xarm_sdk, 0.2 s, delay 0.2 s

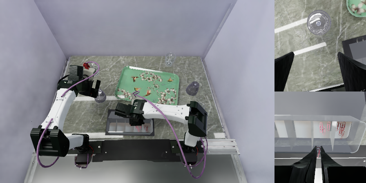R 117 0 104, 33 -1 -95, 1 -100 1, 6. L 290 276 168, 54 -16 -83, -29 -96 -1, 86. Camera -178 6 948, 52 -1 -86, -1 -100 1
right.set_servo_cartesian([116.5, -0.2, 104.1, 179.2, -19.1, 0.9])
right.set_gripper_position(63)
left.set_servo_cartesian([290.2, 275.6, 168.1, -179.1, -34.4, -17.6])
left.set_gripper_position(850)

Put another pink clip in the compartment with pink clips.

right.set_servo_cartesian([118.9, -9.2, 59.3, 178.9, -23.3, -1.8])
right.set_gripper_position(12)
left.set_servo_cartesian([290.4, 275.5, 168.1, -179.2, -34.3, -17.6])
